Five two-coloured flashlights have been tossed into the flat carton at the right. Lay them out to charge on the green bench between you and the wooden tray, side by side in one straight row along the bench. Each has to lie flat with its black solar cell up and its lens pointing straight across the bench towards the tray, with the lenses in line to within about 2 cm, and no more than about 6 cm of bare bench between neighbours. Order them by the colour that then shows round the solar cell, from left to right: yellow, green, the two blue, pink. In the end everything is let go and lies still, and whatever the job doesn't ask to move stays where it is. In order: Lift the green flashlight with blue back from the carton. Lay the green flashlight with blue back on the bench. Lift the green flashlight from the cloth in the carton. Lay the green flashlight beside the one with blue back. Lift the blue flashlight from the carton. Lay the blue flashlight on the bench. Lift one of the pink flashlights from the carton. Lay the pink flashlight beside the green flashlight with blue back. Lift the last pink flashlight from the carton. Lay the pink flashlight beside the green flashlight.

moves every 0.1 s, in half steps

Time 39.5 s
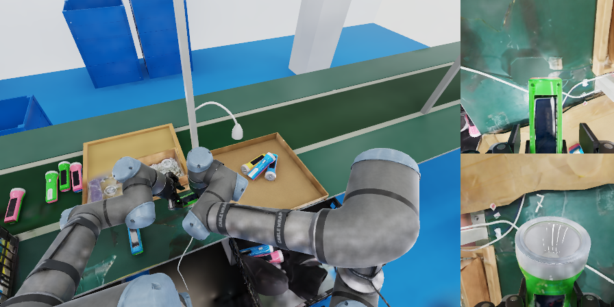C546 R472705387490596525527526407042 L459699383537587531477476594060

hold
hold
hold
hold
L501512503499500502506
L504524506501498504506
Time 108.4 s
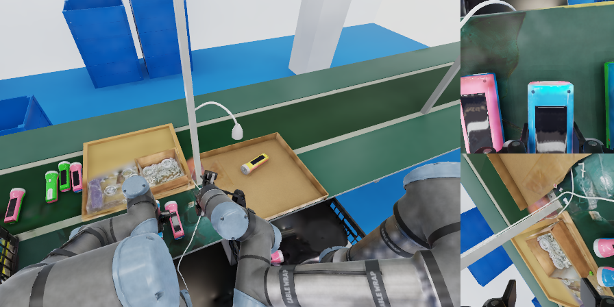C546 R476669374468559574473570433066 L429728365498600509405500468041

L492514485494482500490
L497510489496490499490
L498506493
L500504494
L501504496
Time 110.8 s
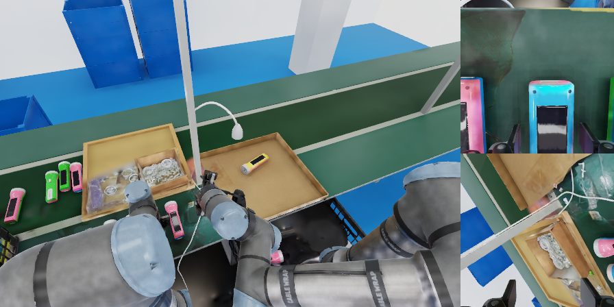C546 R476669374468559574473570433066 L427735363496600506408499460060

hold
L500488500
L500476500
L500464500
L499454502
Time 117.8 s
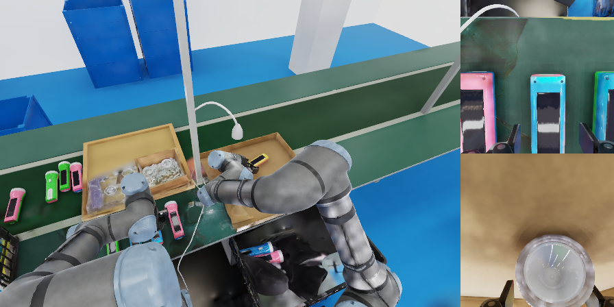C546 R533733455556566550433500575070 L427725363496600506408499460060

R508510509500500500460
R504506506500500500460
R503502503500500500460
hold
R500500500499500502460
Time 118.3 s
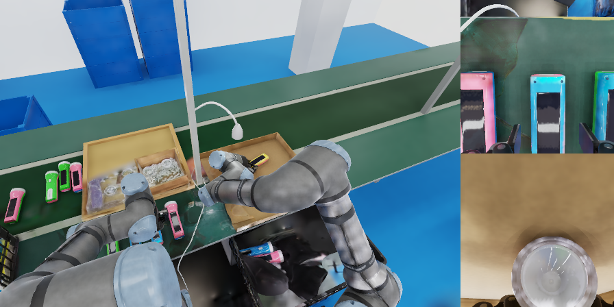C546 R534734456556566550433500575044 L427725363496600506408499460060

R500500500499500502460
R500500500500500500460
R500500500500500500460
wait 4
R500486500
R500474500
R500462500
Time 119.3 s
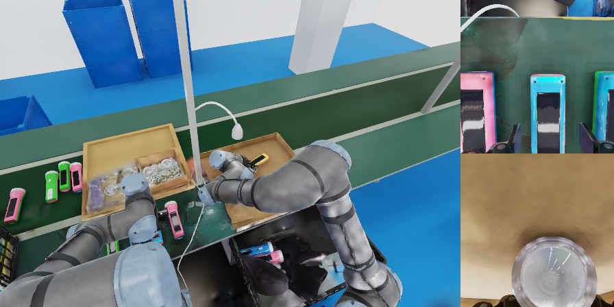C546 R534733456556566550433500575044 L427725363496600506408499460060

R499452502
R497448501
R499446502
R499454502
R500464500
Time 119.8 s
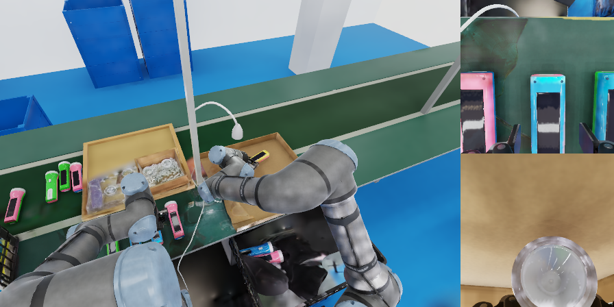C546 R534727456556566550433500575044 L427725363496600506408499460060

R500476500
R500484500
R499490502
R499492502
R497494501
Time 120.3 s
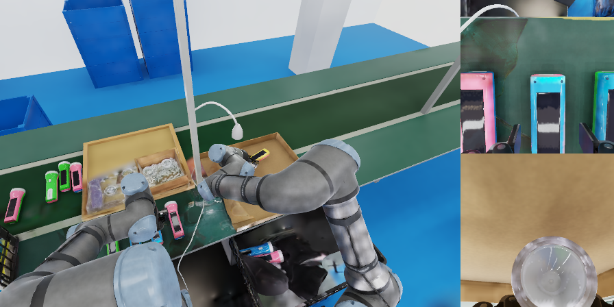C546 R534725456556566550433500575044 L427725363496600506408499460060

R499496502
hold
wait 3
R495502496497498501490
R483504488497492503490
R462508473492482506490
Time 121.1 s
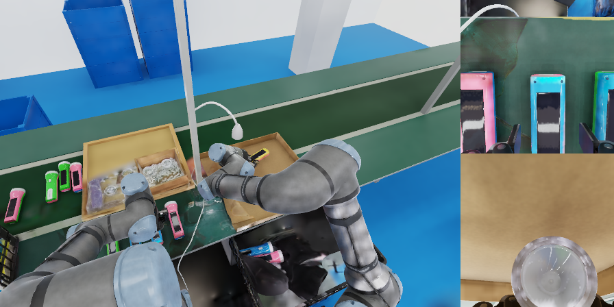C546 R533724456555567550433500574044 L427725363496600506408499460060

R439512455489470509490
R412516436486456512490
R389516415483444513490
R370514397482430515490
R354508379482418515490
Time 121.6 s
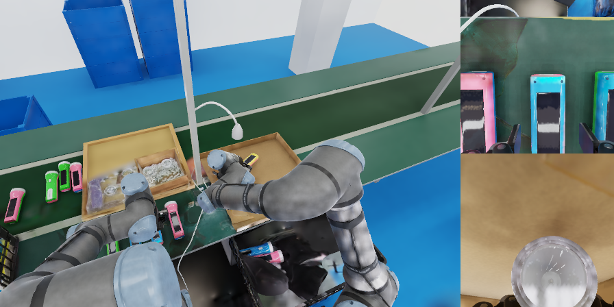C546 R520726446538574556417500556044 L427725363496600506408499460060

R343500361484406516490
R339490343488396517490
R337478327494388517490
R344464313501382515490
R354452301508378513490
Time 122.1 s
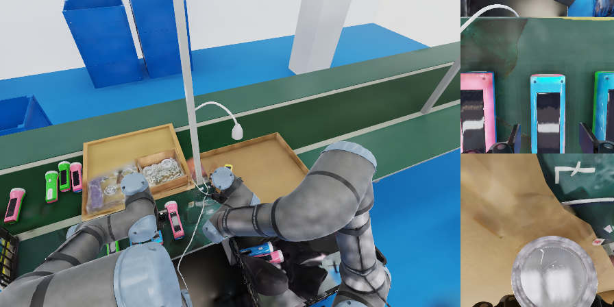C546 R496724423499579562400494506044 L427725363496600506408499460060

R369440295517378514490
R386432293521382513490
R405426295527388513490
R425424303530396512490
R443426320532406512490
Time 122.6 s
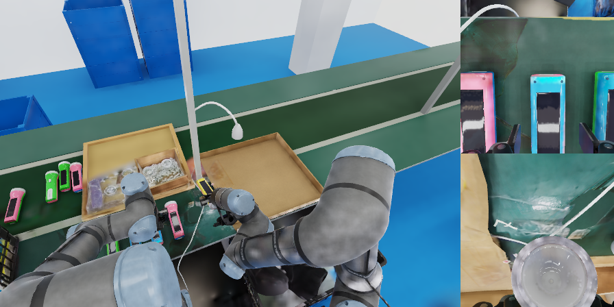C546 R479714393457571557415491448044 L427725363496600506408499460060

R461432340530420512490
R473444369526436511490
R485458403521454507490
R491474436513470504490
R495486463508482502490
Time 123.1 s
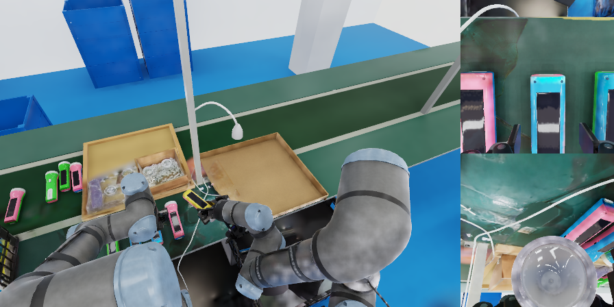C546 R475706376438561549436495424044 L427725363496600506408499460060

R499494479504490501490
R497498489
R498500493
R499500496
R499502496
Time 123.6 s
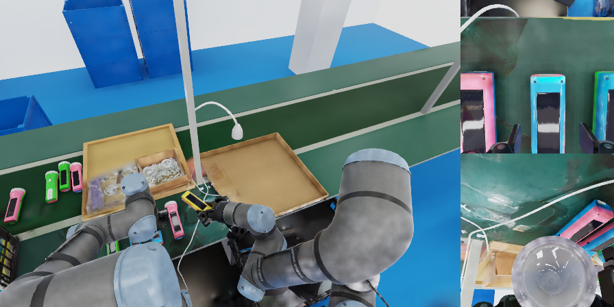C546 R475705374436560547438496421044 L427725363496600506408499460060

hold
hold
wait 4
L501498503500506500500
L504494506500514500500
L509490511497522501500
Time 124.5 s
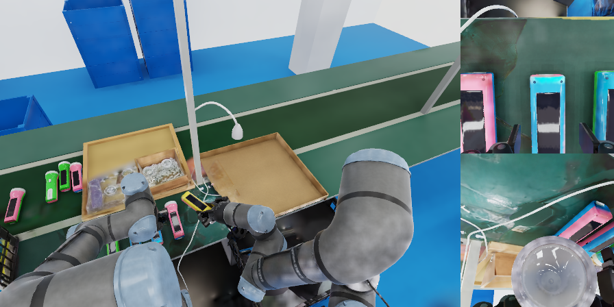C546 R475705373436561547438496421044 L427725363496600506407498462060

L514484515497532501500
L517478520497542501500
L522474522497552501500
L525470525497562501500
L531466529497570501500
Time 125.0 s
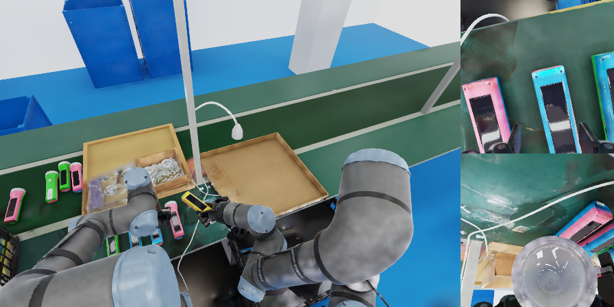C546 R475705373436561547438496421044 L430723365497600505402498481060

L534462530497576503500
L538458531497584503500
L542454533497588503500
L546450534495594503500
L550446533495598503500
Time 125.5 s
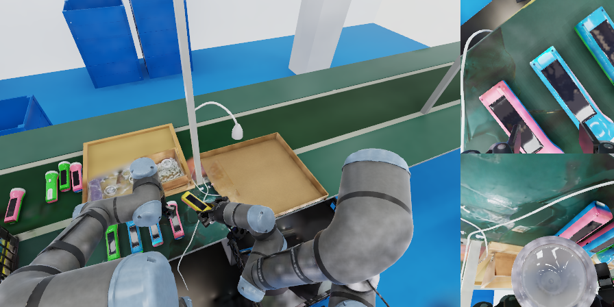C546 R475705373436561547438496421044 L436716370497600504404496528060

L555444532495602503500
L557442531495606503500
L560440530496608501500
L562438529497610501500
L563438525497610501500
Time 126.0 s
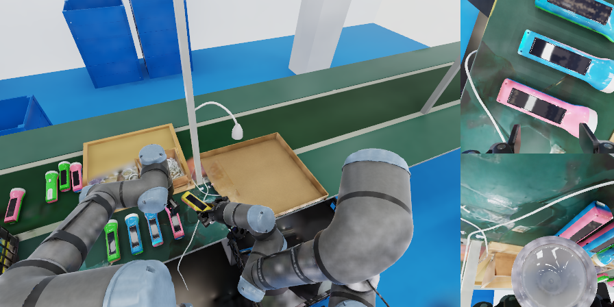C546 R475705374436561547438496421044 L443708374498600503429497570060

L564436523497610501500
L565436519497610501500
L566436517496608501500
L567438515496606501500
L565440513497602501500
